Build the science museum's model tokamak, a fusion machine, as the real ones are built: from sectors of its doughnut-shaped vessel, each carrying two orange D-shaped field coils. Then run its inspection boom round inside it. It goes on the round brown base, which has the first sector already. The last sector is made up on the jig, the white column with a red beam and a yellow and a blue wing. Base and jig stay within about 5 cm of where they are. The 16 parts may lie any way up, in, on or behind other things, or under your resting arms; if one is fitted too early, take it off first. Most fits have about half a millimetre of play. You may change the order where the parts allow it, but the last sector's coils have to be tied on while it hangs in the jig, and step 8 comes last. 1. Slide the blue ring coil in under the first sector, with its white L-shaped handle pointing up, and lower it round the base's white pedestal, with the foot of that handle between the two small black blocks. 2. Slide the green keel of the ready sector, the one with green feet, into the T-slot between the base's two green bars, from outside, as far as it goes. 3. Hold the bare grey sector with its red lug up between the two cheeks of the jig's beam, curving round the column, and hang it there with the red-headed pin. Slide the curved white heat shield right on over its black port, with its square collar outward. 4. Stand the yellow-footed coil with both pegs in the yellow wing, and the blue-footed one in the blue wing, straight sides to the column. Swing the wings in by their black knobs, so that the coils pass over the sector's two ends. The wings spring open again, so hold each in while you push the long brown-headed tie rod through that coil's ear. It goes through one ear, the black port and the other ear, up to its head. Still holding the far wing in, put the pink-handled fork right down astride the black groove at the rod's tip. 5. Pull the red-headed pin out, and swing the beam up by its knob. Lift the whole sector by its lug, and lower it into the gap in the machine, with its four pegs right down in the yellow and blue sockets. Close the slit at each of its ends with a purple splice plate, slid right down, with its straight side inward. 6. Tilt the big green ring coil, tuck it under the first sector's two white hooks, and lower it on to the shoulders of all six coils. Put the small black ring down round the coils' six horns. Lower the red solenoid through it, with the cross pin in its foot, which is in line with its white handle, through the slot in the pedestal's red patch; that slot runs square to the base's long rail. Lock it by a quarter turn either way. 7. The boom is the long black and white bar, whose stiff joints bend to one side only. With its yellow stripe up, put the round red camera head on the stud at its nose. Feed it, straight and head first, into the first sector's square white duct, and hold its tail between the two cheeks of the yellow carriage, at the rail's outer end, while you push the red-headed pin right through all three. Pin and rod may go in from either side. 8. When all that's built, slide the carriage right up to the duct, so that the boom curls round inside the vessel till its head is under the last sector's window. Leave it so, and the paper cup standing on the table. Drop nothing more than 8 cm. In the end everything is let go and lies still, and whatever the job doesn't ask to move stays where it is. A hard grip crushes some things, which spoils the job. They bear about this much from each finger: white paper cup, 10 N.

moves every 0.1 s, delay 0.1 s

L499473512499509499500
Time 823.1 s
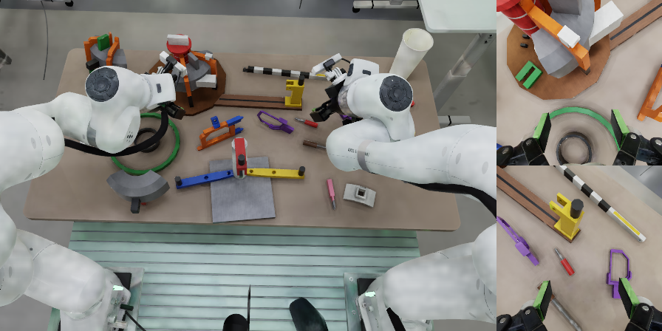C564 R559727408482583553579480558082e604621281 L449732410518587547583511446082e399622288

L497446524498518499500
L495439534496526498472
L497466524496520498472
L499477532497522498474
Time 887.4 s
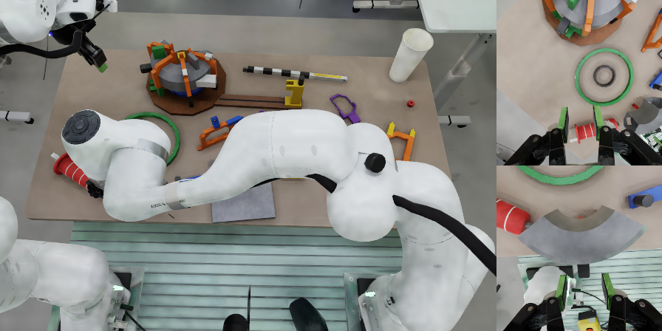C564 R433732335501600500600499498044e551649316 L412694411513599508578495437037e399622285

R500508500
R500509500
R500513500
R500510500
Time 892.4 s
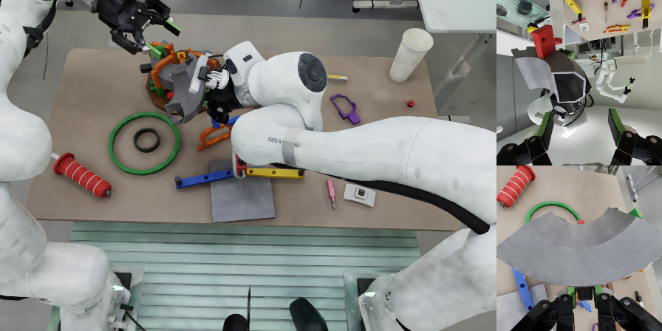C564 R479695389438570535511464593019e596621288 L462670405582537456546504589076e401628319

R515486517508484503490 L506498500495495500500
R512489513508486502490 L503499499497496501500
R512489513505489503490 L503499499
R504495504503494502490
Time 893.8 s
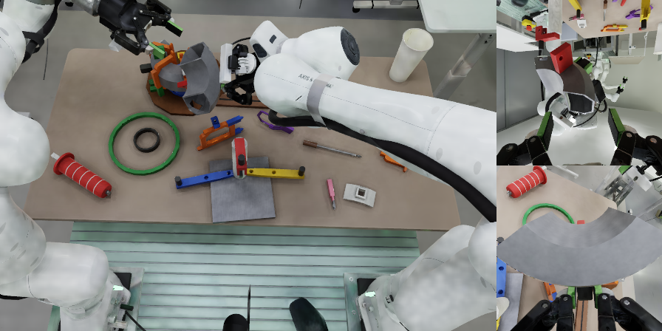C564 R485689396428563528491452587019e599621290 L464669405584535459541508591076e401627317

L520509492
L514506494
L510503495
L510503496500500498500
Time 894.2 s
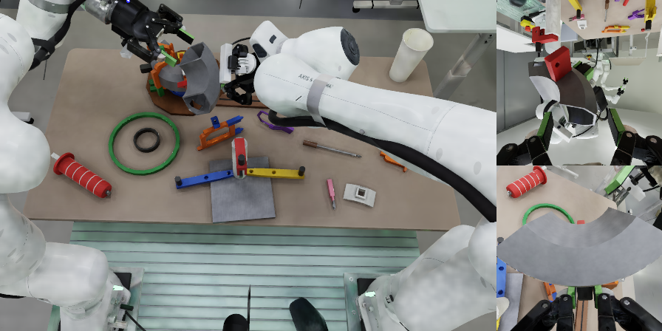C564 R485689396428563528491452587019e599621290 L471673402584535459541509591076e402627314

L509502497
L506502498
L506501498
L507501497
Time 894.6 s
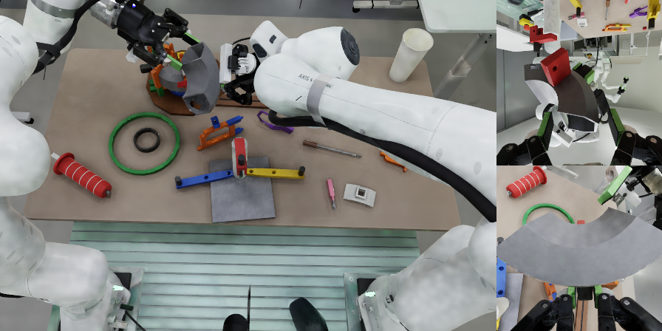C564 R485689396428563528491452587019e599621290 L474674401584534458542508591076e403626314

L507502497
L505501498
L503500500
hold
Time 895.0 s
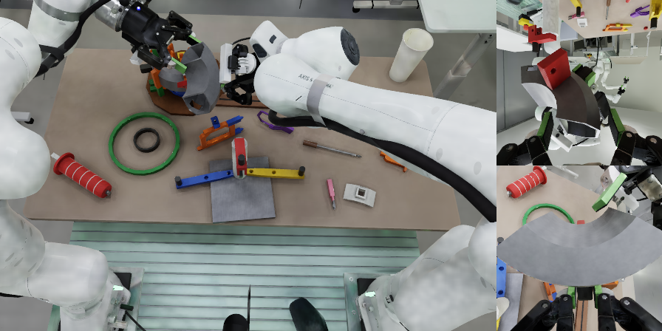C564 R485689396428563528491452587019e599621290 L476675400584534458541508591076e403626313

L500499501500499500460
L500499500500499500460
L500499500500500500460
L500500500500500499460
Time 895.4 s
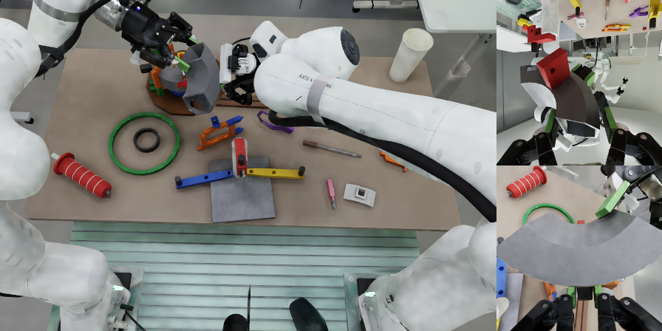C564 R485689396428563528491452587019e599621290 L476674400584534459541508591058e403626312

L501500501500500500460
L501500501500500500460
L501500501500500500460
L500500501500500500460
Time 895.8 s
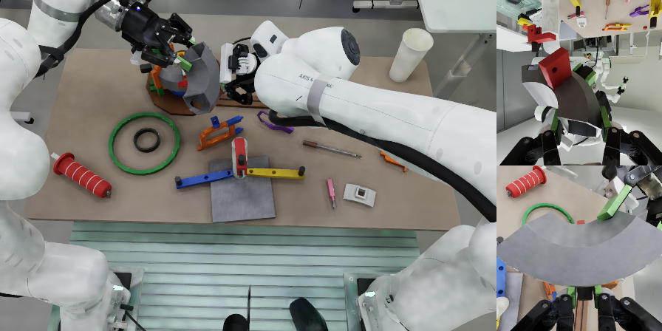C564 R486689396428563528492452587019e599621290 L476674400585534459541508591052e403626312

hold
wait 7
R500500500500500500524
R500500500500500500524
R500500500500500500524
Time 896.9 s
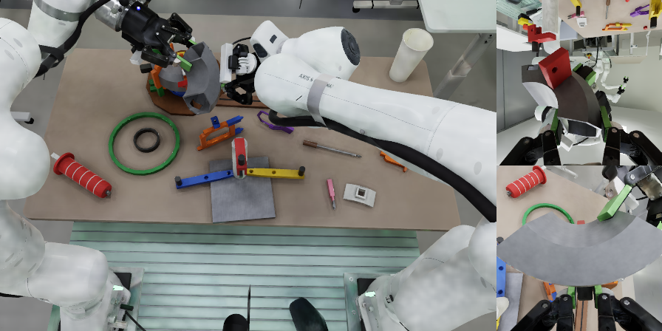C564 R485689396428563528491452587023e599621290 L476674400585534459541508591052e403626313

R502501502500501500518 L500499498
R515490498500501500510 L500499497
R527479492 L499499498
R535471486
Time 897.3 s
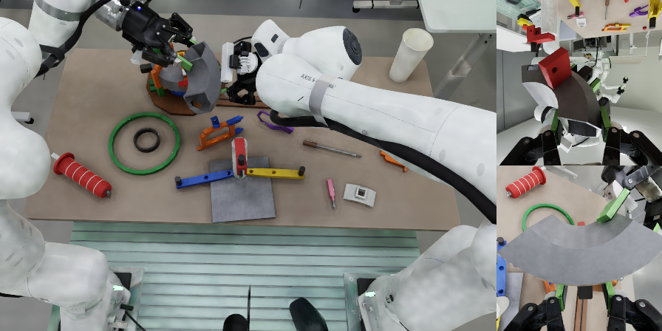C564 R488686395428563528492452587044e601621288 L476675400585534459541508591052e403626313

R534473485
R518488493
R506498498
R499504502
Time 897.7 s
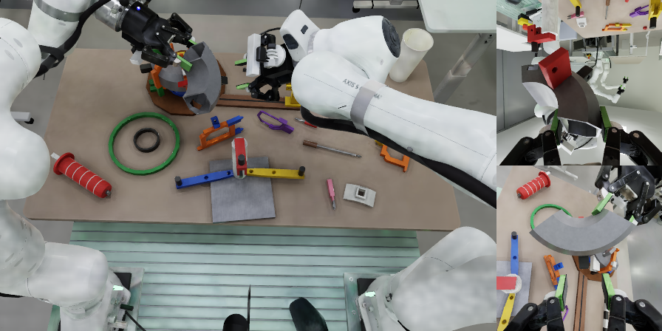C564 R498677391427563528492452587044e610621278 L476674400585534459541508591052e403626313

R500501502
R500499501
hold
hold
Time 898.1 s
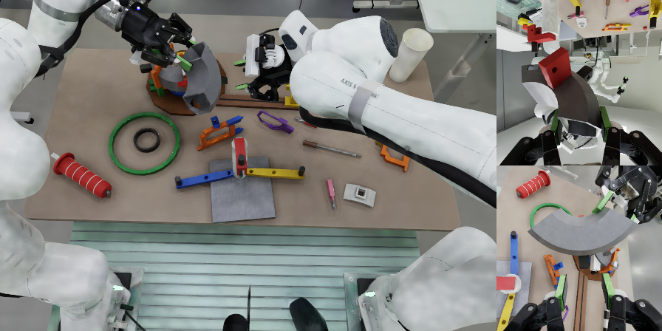C564 R498678391428563528492452587044e610621278 L476674400585534459541508591052e403626313

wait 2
L485477508506503497490
L470454515512506494490
L457440518517509492490
L457448515520511491490
L461462506526514488490
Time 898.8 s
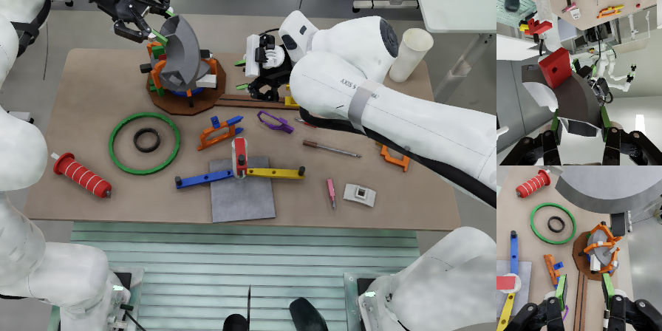C564 R498678391428563528492452587044e610621278 L463656404584534458549485586052e400627315

L460468499530516485490
L465488484531517484490
L472503476532517483490
L482523463532517483490
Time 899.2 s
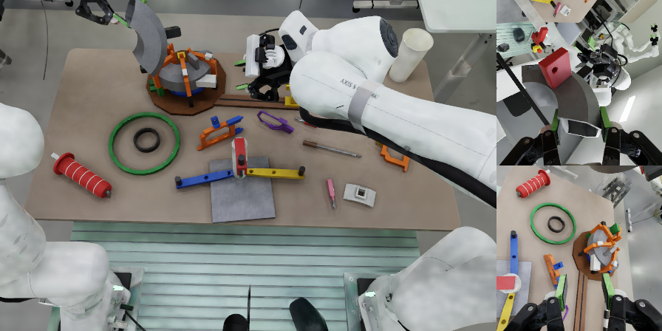C564 R498678391428563528492452587044e610621279 L448646401582535454557440556052e398628317

L486531455532516483490
L492541449531516484490
L497546449530515485490
L503550449528515486490
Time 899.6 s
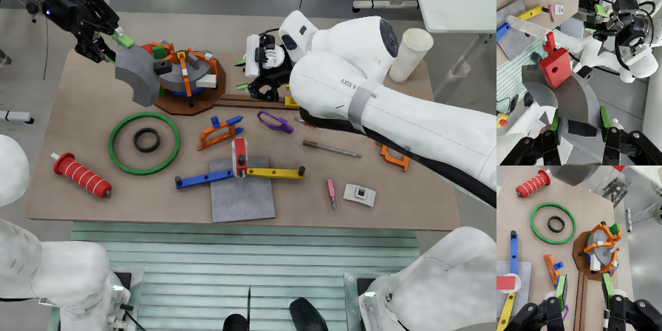C564 R498678391428563528492452587044e610621279 L443658383579537451546411507052e398624302

L506551450526515486490
L509550452525515486490
L511551453524514487490
L515551454524513487490
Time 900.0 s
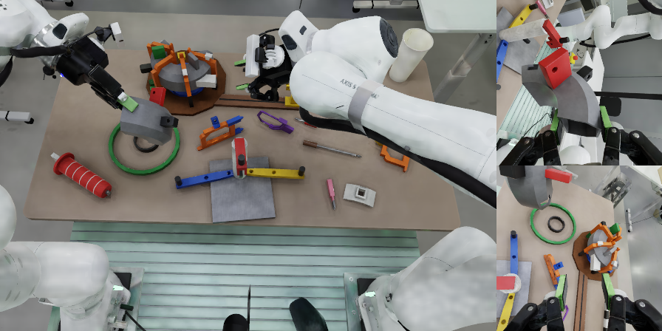C564 R498678391428563528492452587044e610621279 L446678362576540448522410464052e398623285

L517551454524514487490
L520551457524515487490
L523551460524515487490
L529551464524515486490
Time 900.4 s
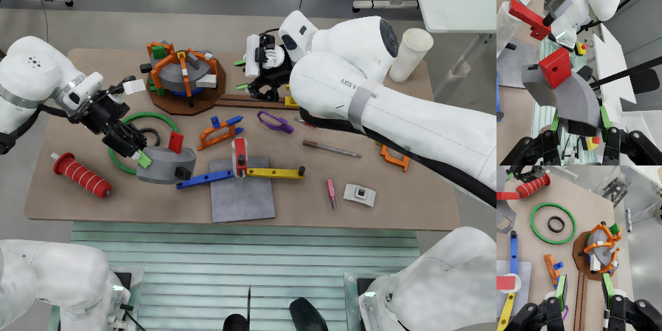C564 R498678391428563528492452587044e610621279 L453698344573543446493427432052e397624272

L534550466524516485490
L542548476525518484490
L547547485527519483490
L549538503527520482490
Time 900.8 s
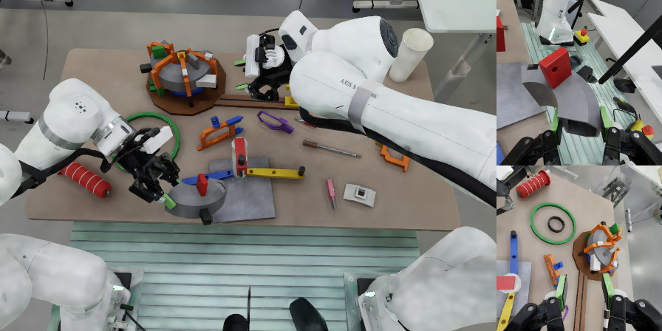C564 R498678391428563528492452587044e610621279 L468718331569547445460461417052e396625270

L547529515526521482490
L540516529517514488490
L533511532509507494490
L520505526504502497490
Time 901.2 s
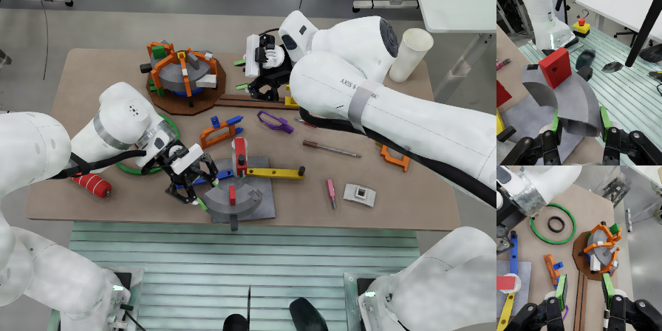C564 R498678391428563528492452587044e610621279 L486729337566550443436497423052e401622288

L513502517
L506501507
L503501503
hold
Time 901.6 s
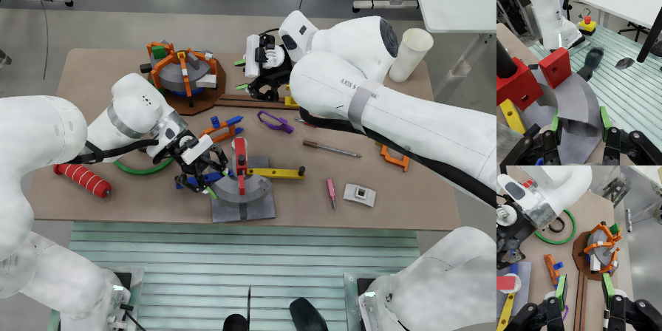C564 R498678391428563528492452587044e610621279 L490730343566550444435500424052e405623296

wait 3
L502501503
L502502506
L502503508
L501503507
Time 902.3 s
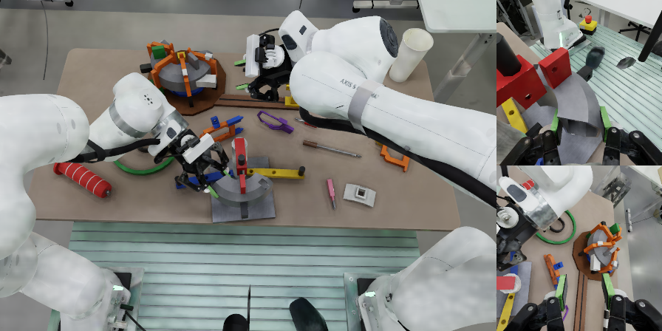C564 R498678391428563528492452587044e610621279 L491731344566550444435500424052e405623297

L501502506
L500501505
L498500504
L497500503
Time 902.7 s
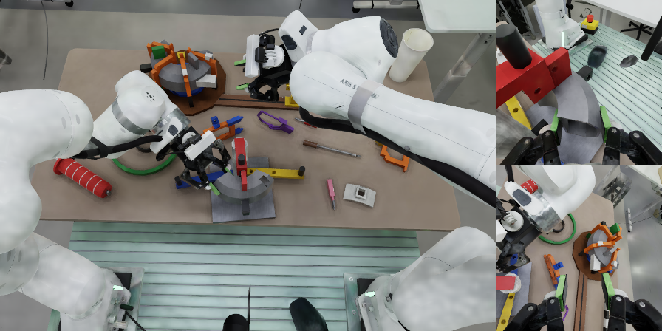C564 R498678391428563528492452587044e610621279 L491731346566550444435500424052e406623299

L496500503
L497500505
L498500506
L500499507
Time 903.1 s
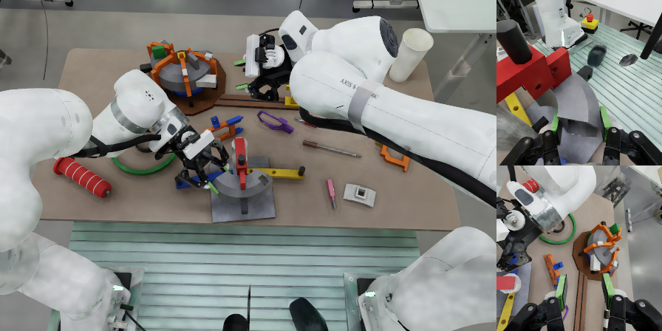C564 R498678391428563528492452587044e610621279 L491732347566550444435500424052e407623300

L499499507
L500499507
L500500507
L499500507
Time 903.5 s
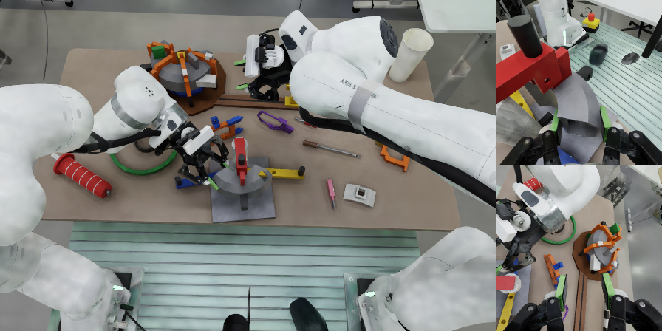C564 R498678391428563528492452587044e610621279 L490731350566550444435500424052e407624302

L499500507
L499499507
L499499506
L499499507
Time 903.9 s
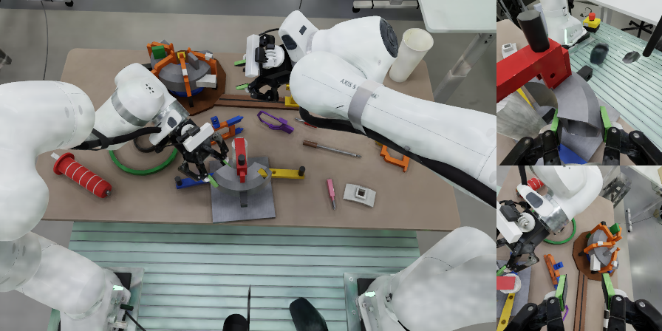C564 R498678391428563528492452587044e610621279 L490732352566550444435500424052e408624303

L500500504
hold
hold
hold
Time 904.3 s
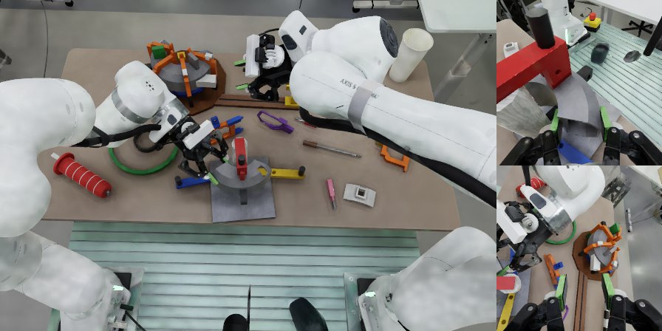C564 R498678391428563528492452587044e610621279 L490731353566550444435500424052e408624304

R509510503487511501500
R518520505474523502500
R524526507470528501500
R521523505471528501500
R521524505472529501500
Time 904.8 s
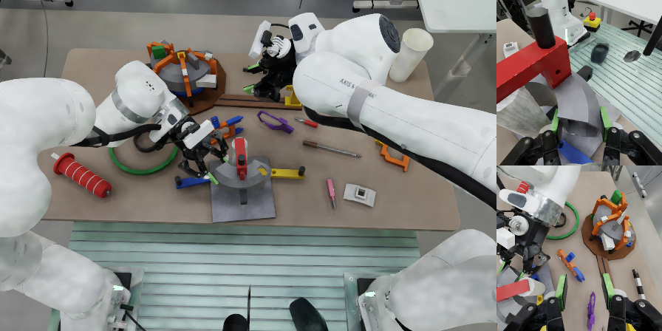C564 R505686393434571526524486596044e608621278 L490731353566550444435500424052e408624304

R523525506472530501500
R523525506474531500500
R522524505475531500500
R522524506476533499500
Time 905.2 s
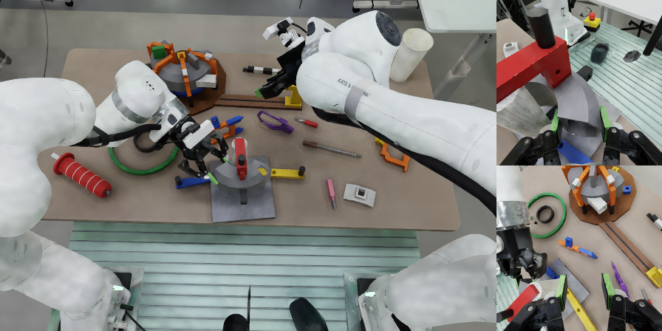C564 R514696396444580523563523574044e605621279 L490731353566550444435500424052e408624304

R522525506477533499500
R522524506478534498500
R522524506479534499500
R522524506480535498500
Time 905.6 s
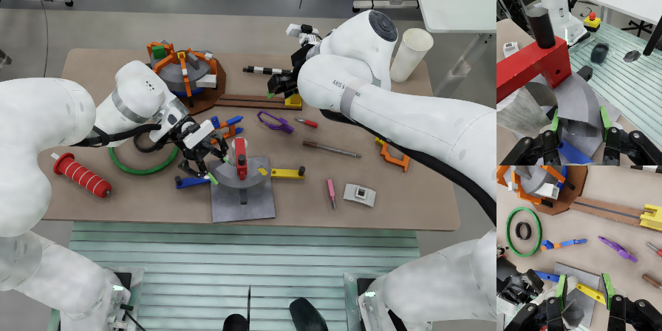C564 R524706399455587519589540523044e601621282 L490731353566550444435500424052e408624305

R522524506481536498500
R521524506482536497500
R521523506483536497500
R522524506484537496500
